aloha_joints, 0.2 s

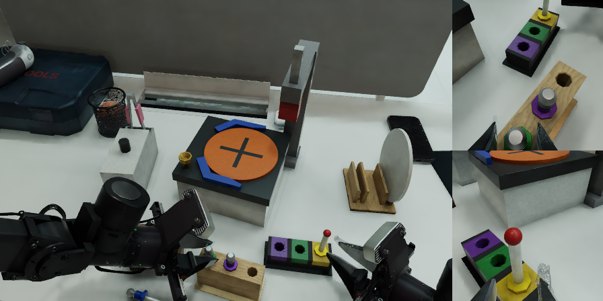R joints -6 93 15 57 -57 -18, 311 -196 68, 59 78 -22, 80 -61 -2, 27. L joints -43 79 34 11 13 12, 256 18 91, 42 -70 -57, -86 -51 0, 28. Camera -26 -71 606, 70 15 -70, 20 -98 0
[-0.748, 1.376, 0.593, 0.188, 0.222, 0.201, 0.32, -0.109, 1.629, 0.263, 0.996, -1.000, -0.319, 0.31]

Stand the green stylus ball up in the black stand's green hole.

[-0.747, 1.377, 0.596, 0.189, 0.217, 0.193, 0.33, -0.109, 1.619, 0.263, 0.994, -1.010, -0.323, 0.32]
